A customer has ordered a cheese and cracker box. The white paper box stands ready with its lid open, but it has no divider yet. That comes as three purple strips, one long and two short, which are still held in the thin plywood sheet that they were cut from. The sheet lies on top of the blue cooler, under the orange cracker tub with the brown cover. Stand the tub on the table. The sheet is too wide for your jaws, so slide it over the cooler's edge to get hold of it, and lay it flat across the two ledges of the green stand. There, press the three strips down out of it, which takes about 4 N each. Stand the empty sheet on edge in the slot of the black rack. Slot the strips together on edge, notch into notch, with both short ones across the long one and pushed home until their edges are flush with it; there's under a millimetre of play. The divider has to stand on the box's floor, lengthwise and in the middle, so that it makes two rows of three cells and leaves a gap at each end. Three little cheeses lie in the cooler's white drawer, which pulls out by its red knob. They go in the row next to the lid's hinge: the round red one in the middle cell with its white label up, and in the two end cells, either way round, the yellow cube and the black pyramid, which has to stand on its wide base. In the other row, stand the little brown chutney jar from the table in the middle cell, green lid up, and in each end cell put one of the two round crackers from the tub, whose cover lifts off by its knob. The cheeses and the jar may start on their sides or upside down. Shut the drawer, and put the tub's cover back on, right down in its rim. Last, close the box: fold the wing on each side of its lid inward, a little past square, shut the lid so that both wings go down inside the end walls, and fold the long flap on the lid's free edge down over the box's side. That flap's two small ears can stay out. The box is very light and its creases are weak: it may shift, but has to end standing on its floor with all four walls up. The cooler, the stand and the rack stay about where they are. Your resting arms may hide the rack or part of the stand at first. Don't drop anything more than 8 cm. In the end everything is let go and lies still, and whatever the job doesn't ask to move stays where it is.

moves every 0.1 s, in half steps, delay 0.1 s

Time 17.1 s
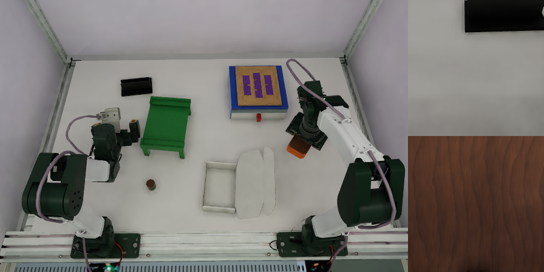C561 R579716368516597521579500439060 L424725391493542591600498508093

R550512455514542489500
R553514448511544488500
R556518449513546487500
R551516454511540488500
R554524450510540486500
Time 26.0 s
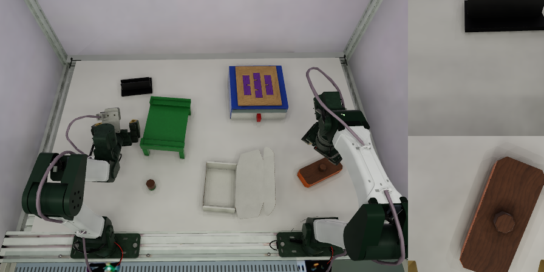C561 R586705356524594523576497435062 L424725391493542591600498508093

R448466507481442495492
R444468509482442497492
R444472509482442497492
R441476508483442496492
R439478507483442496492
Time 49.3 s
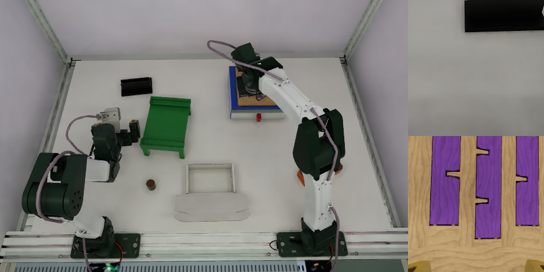C561 R540707416518584551598478501049 L424725391493542591600498508093

R464548563
R467552546
R468548536
R469546533
R475548527
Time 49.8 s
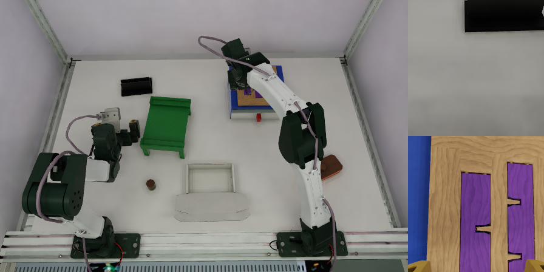C561 R534712425518583553597478501049 L424725391493542591600498508093

R480548522
R486542518
R491540515
R493542511
R495544510
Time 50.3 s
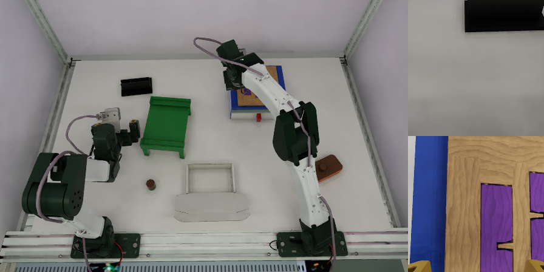C561 R532715427519583553597477501049 L424725391493542591600498508093

R495550510
R492554510
R494552509
R493546511
R493544511
R493542511
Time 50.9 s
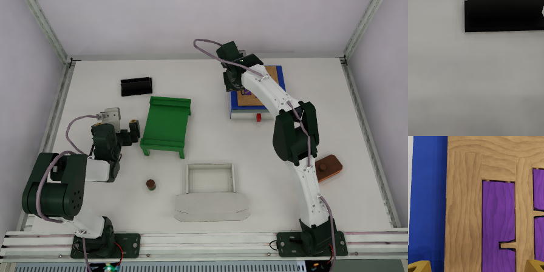C561 R532716427519583553597477501049 L424725391493542591600498508093

R493542511
R493542511
R493542511
R493542511
R493542511
R493542511
R493542511
R494538509
R495526508
R495522508
R495522508
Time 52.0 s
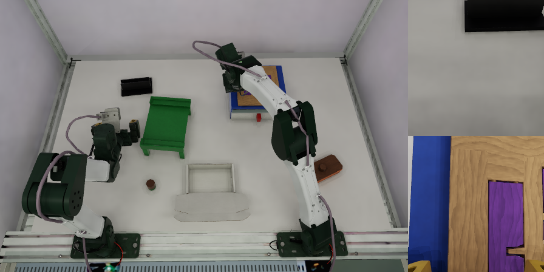C561 R532719427520583552597477501049 L424725391493542591600498508093

R497524507
R497524507
R497524507
R496524505
R496524505
R498524504
R498522504
R498522504
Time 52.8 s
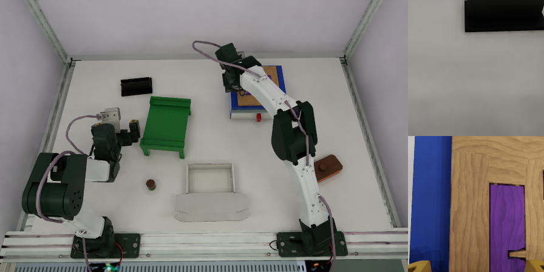C561 R532719427520583553597477500049 L424725391493542591600498508093

R498522504
R498522504
R498520504
R498518504
R497516502
R498510501
R498510501
